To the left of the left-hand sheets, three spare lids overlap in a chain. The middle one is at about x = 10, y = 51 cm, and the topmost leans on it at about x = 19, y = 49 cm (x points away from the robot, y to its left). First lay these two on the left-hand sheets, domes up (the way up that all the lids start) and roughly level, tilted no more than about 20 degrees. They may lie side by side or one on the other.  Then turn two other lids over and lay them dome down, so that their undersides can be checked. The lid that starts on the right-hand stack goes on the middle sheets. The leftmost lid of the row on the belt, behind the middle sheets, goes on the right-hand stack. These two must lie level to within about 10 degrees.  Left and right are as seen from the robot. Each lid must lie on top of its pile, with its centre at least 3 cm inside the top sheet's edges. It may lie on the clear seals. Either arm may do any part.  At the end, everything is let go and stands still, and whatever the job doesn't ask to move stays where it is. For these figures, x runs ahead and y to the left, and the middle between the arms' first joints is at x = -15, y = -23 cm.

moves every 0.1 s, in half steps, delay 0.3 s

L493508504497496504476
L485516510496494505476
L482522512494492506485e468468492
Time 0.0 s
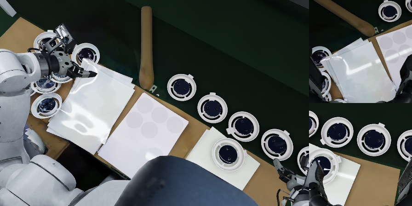C572 R626707265524559577595500470121e558700167 L444671347564560548559501420121e389677253

L483520511494492506500e461458487
L482524508495494507500
L479522512496494505500
L480522513496494505500e475468496
L482522512494494506500e470460496
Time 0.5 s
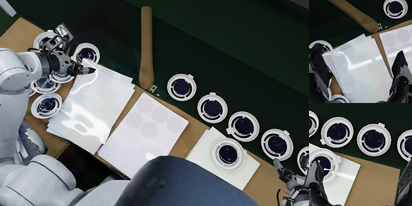C572 R626707265524559577595500470121e558700167 L441674349559564549564500423098e384672252

L478526510493494508500
L479522512496494505500
L482522512496494505500
L487516509496496505500e485476501
L487516509496496505500e482474501
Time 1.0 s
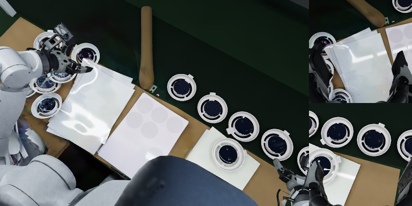C572 R626707265524559577595500470121e558700167 L436680352554568550568500427098e380666252

L482522508496494505500
L479522512496494505500
L482522512496494505500
L482522512496494505500
L482522512496494505500e492484507
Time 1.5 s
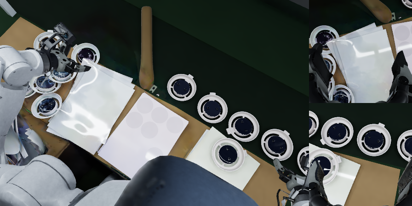C572 R626707265524559577595500470121e558700167 L433684355549571550571500430098e378663253

L482520512496492505500e490482508
L486516508496496505500
L486518508496496505500
L483520511496494505500
L482522512496494505500
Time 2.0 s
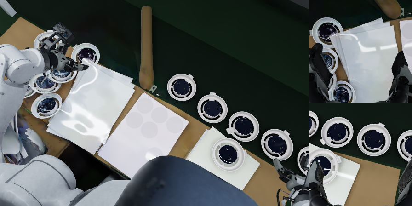C572 R626707265524559577595500470121e558700167 L428689358543575550575500434098e377660254

L482520512496494505500
L482520512496494505500
L483520514496494505500
L483520514496494505500
L487514509496496502500
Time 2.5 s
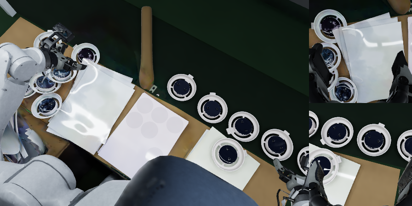C572 R626707265524559577595500470121e558700167 L423694361537579549578501438098e376659256

L485514510496496502500
L483518511496494505500
L482520512496492505500
L482520512496494505500
L482520512496494505500
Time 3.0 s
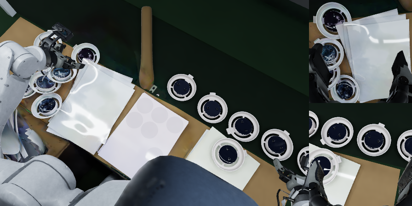C572 R626707265524559577595500470121e558700167 L419699363533582547581501442098e376657259

L483520514496494505500
L483520514496494505500
L485514510497496504500
L487516509497496504500
L483518511496494505500
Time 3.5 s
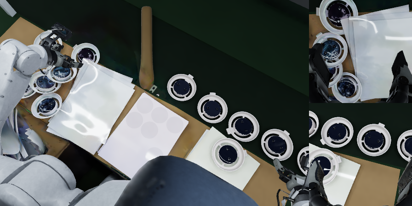C572 R626707265524559577595500470121e558700167 L415704366527585546584502446098e376655262

L482520512496494505500
L482520512496494505500
L482522512497494506500
L482520512497494506500
L482520512496494505500
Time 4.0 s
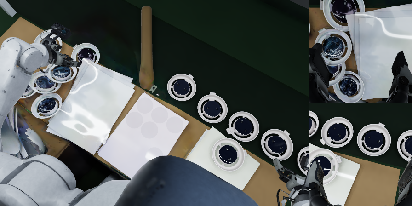C572 R626707265524559577595500470121e558700167 L411709369522587544587503450098e376653265

L485514510496496502500
L487514509497496504500
L485518510496494505500
L482520512496494505500
L482520512496494505500
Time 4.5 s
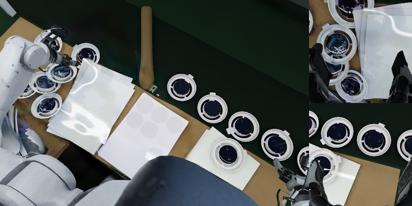C572 R626707265524559577595500470121e558700167 L407714372516590542589505455098e377651269

L482520512496494505500
L482520512496494505500
L482520512496492505500
L489514508497494504500
L490514510497496504500
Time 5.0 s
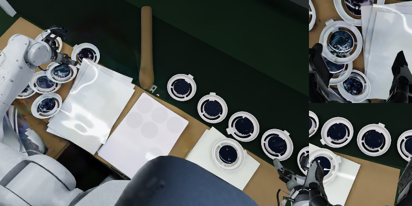C572 R626707265524559577595500470121e558700167 L402719374510592539591508459098e378649274

L485518510496496505500
L482520512496494505500
L482520512496494505500
L483520511496494505500
L485522510496494505500
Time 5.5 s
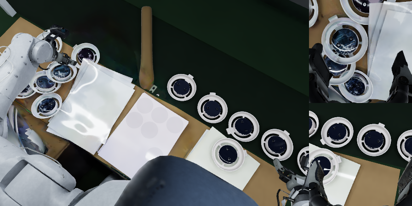C572 R626707265524559577595500470121e558700167 L399723376505593536592509463098e380649278

L485522510495494503500
L490516508496494502500
L490516508499494503500
L489522506497494504500
L489528504495494503500
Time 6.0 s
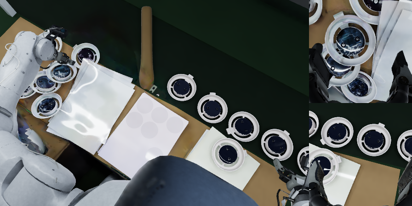C572 R626707265524559577595500470121e558700167 L394729379499595532594512468098e385653282

L489524504495494503500
L489522504496494505500
L491520505497494504500
L493518504496496502500
L492516502496496502500
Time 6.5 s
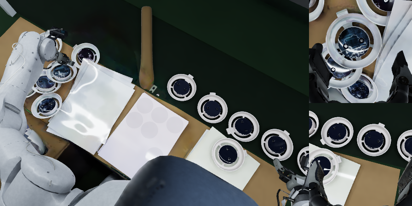C572 R626707265524559577595500470121e558700167 L391735380494596529595515472098e389656285

L493516504496496502500
L496510502
L498508501498498501500
L497510499
L498514496499498503500
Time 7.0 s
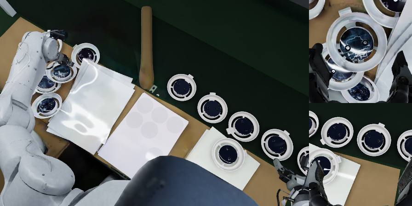C572 R626707265524559577595500470121e558700167 L389739381490596526596516475098e393659288

L498512496499496503500
L499512498
L497510499498498501500
L497510499
L499510498496498502500
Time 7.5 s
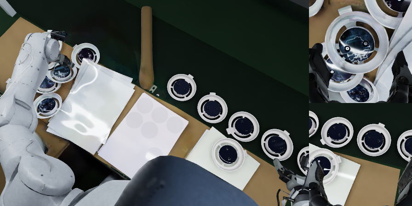C572 R626707265524559577595500470121e558700167 L388741381488596525596517477098e395660289

L498510496
L499510498
L497510499499498503500
L497512499
L499510498498498501500
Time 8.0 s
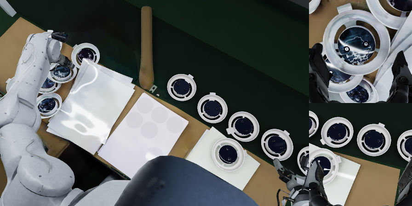C572 R626707265524559577595500470121e558700167 L388743380487596523596518479098e397661290

L499508498
hold
hold
hold
hold
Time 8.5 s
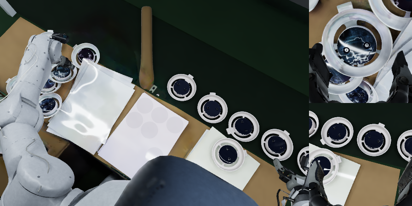C572 R626707265524559577595500470121e558700167 L387746380485596522596519480098e398662291

L495510498
L489520497499498498500
L491516496
L492514498
L492516498501500497500
L491520496
L492516498498498496500
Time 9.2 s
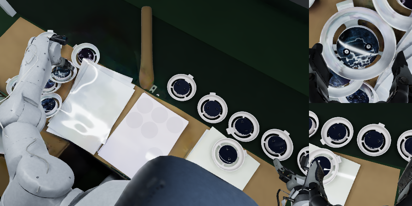C572 R626707265524559577595500470121e558700167 L385748379486597521596518481098e400662292

L495512498
L496510497
L496512497
L496514497
L496512497
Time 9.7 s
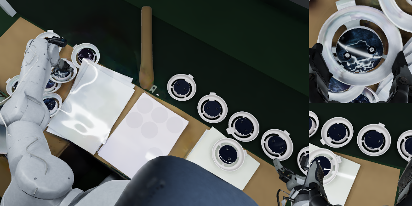C572 R626707265524559577595500470121e558700167 L383752379488597521597516481098e402663293

L499510498
L498510496501500497500
L499510498
L496510497
L499508498
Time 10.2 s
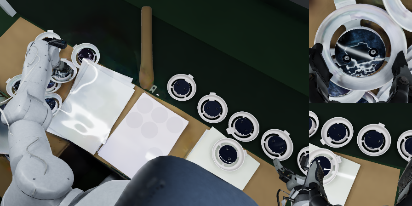C572 R626707265524559577595500470121e558700167 L382755378488597521597516481098e404663294

L499508498
L499510498
L499510498
L499510498
L499508498
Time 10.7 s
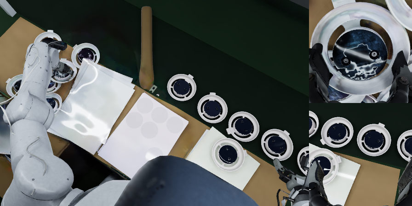C572 R626707265524559577595500470121e558700167 L382758378489597521597515481098e405664295

L499506498
hold
hold
hold
hold
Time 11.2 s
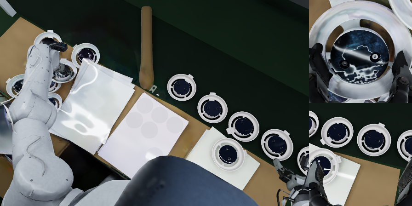C572 R626707265524559577595500470121e558700167 L382760377489597521597515481098e407664296

L500498500500500500460
L500498500500500500460
L500498500500500500463
L498498501500500500463
L498478501500500500463
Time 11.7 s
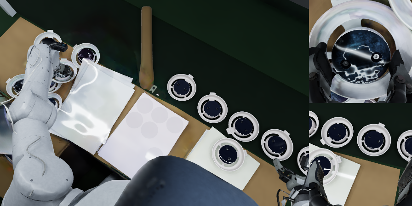C572 R626707265524559577595500470121e558700167 L382760377489597521597515481088e407664296

L500460500
L509428500504500498490
L518408495505500497490
L520434491505502497490
L521472488
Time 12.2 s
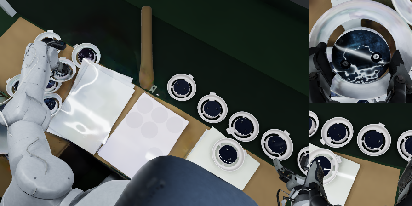C572 R626707265524559577595500470121e558700167 L382754377489597520597515482088e402663292

L524492485502502499490
L526488490504500498490
L526486490504500498490
L526486488
L524488489504502498490
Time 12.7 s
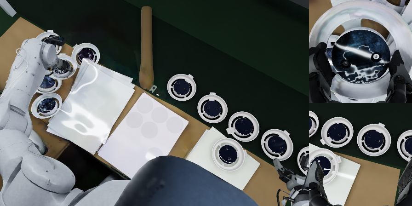C572 R626707265524559577595500470121e558700167 L387743375491597523598513483088e391660284

L517492493
L517494493502500499490
L523494492503498496490
L528496489
L528498489504500498490
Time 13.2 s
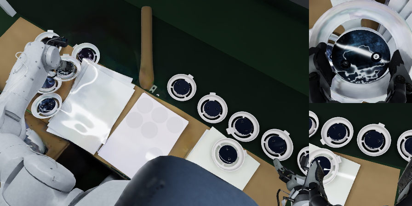C572 R626707265524559577595500470121e558700167 L393740372493596526598512483088e387660280

L532498487
L532498487503502496490
L530496488
L520498491
L522498490502500499490
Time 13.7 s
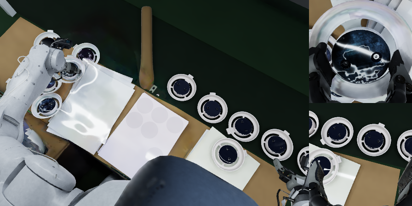C572 R626707265524559577595500470121e558700167 L400739370495596528598510485088e385660277

L526500488504498498490
L530500488
L530500488503500496490
L530500488
L530500488503500496490
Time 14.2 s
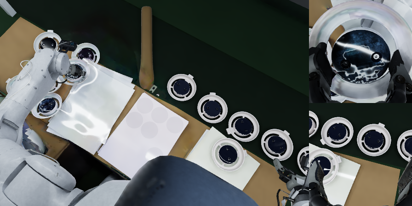C572 R626707265524559577595500470121e558700167 L406739367496595530599509486088e385661275

L530500488
L521500493
L523500492504502498490
L526502488
L529502486504500498490
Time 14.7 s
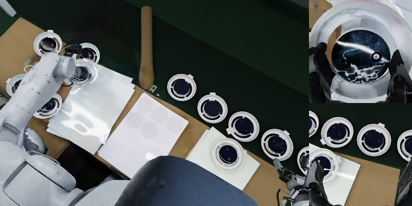C572 R626707265524559577595500470121e558700167 L413739364498595532599507486088e384663273

L528502489
L530502488503500496490
L530502488
L530502488504500498490
L524502489
